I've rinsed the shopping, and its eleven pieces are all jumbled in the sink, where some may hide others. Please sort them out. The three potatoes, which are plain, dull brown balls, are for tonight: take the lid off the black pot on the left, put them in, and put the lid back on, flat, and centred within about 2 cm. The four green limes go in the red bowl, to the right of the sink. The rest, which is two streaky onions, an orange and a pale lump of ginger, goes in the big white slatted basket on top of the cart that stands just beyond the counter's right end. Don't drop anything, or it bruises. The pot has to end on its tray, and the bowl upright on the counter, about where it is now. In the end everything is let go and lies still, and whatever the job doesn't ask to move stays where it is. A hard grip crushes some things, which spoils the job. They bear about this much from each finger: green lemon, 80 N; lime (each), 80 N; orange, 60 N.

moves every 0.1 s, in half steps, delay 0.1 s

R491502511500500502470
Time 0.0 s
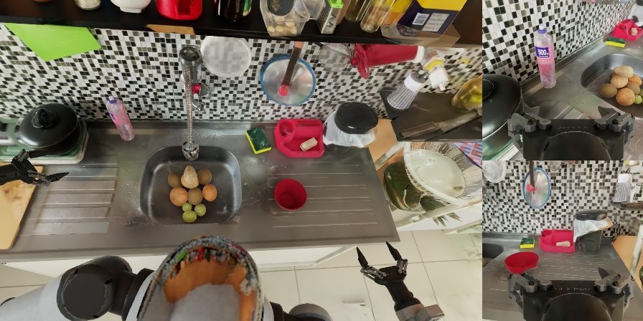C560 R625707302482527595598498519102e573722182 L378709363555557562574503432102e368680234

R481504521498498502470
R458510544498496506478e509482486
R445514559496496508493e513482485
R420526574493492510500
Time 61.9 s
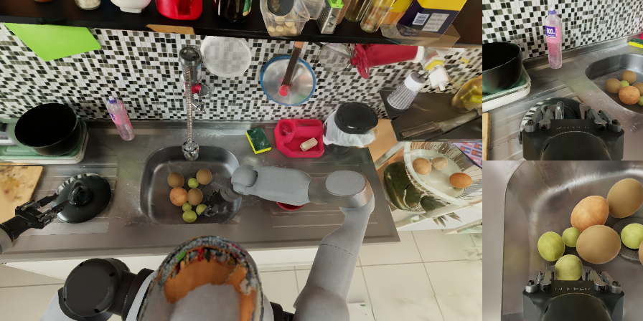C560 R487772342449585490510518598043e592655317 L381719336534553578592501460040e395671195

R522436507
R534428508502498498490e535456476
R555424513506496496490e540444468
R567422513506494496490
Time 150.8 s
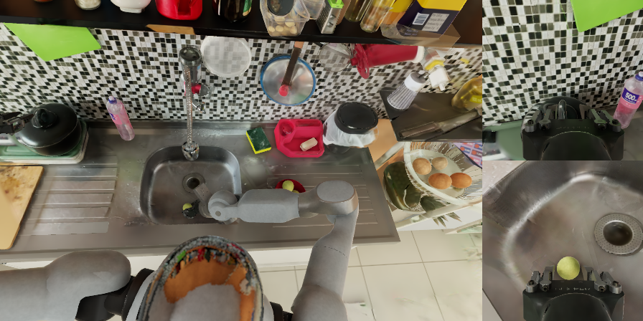C560 R472775347454585525566513574041e589672318 L350687393509552585599501489040e373613248

R500500500500500500466
R500500500500500500467
R500500500500500500467
hold
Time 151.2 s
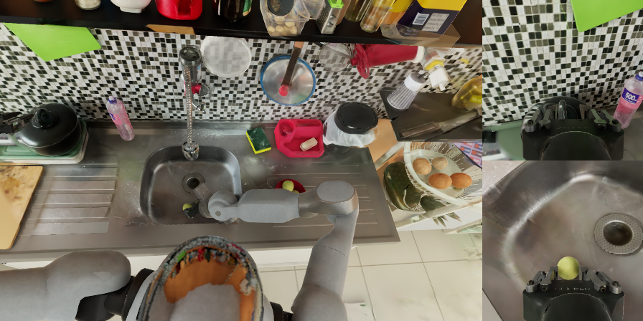C560 R472775347454585525566513574034e590672318 L350687393509552585599501489040e373613248

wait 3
R502490500
R502480498
R504462498
R508448500
R520434499
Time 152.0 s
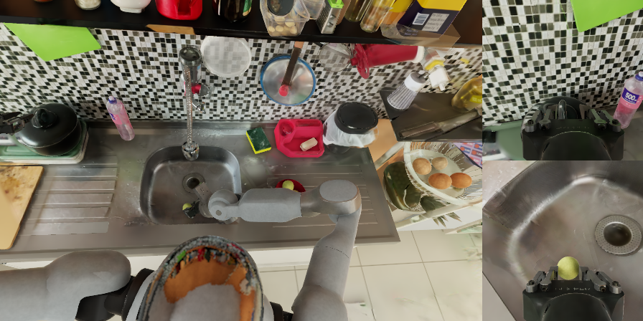C560 R473770346455586525566514574034e591669317 L350687393509552585599501489040e373613248

R532426498
R556422499502506498490
R574420500504510496490
R594422497504510496490
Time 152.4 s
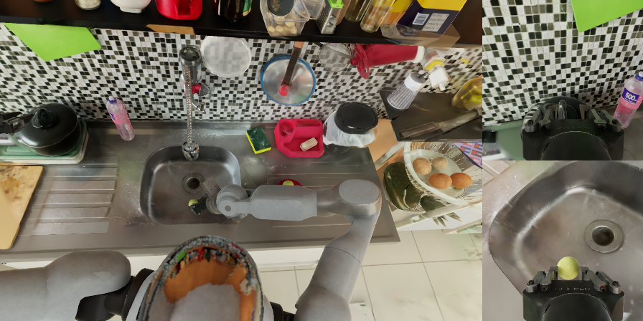C560 R481756345456586526568513572034e600660312 L350687393509552585599501489040e373613248

R608426496504512496490
R620434498504516494490
R624438498504516492490e574426412
R626444497503518490490e565428405
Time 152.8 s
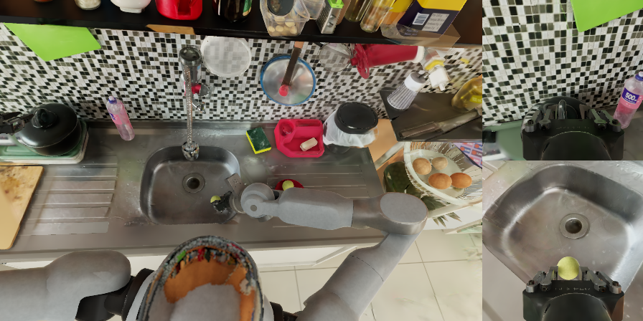C560 R503742345462587532575509565034e616648298 L350687393509552585599501489040e373613248

R636456495503520488490
R636466495503520490490
R638470495503522490490
R640478497501522488490e542476390
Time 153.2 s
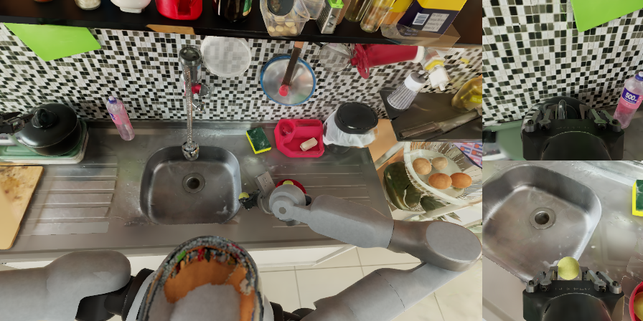C560 R530733345474588539584501555034e629639278 L350687393509552585599501489040e373613248

R638484497501522488490e533482394
R636494499501522488490
R634502497501522490490
R614508498502520492490
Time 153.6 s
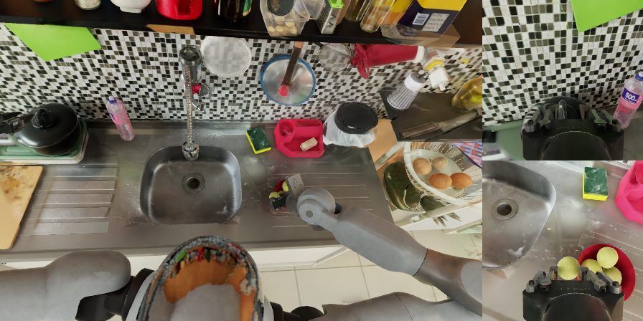C560 R557730345487589543591493542034e636637258 L350687393509552585599501489040e373613248

R598512497500516492490e501474448
R568512496500510494490e498476468
R550508499500510496490
R524506497
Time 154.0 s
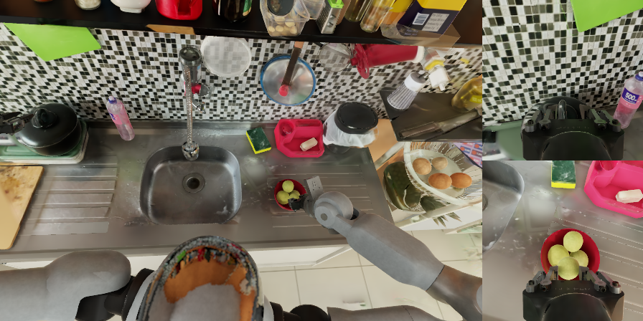C560 R574731345496589545593488534034e637634248 L350687393509552585599501489040e373613248

R512506497
R504506496
R504506496
R504506496
R504506496
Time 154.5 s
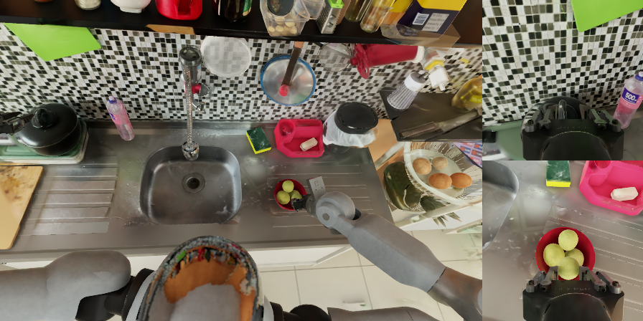C560 R575731345497589545594488532034e637634247 L350687393509552585599501489040e373613248

R504502498
hold
hold
hold
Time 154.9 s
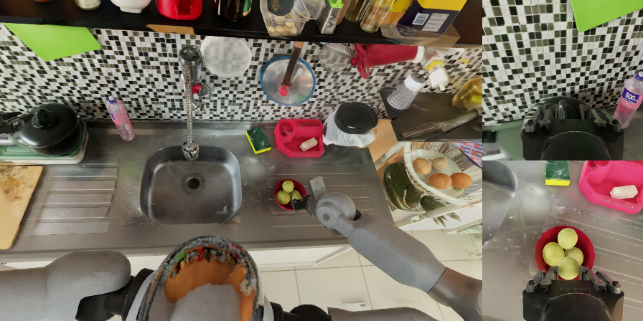C560 R576731345497589545594488531034e637634247 L350687393509552585599501489040e373613248

hold
R500514500
R500528500
R500540496
R498542496e489474529
R498536496e484464531
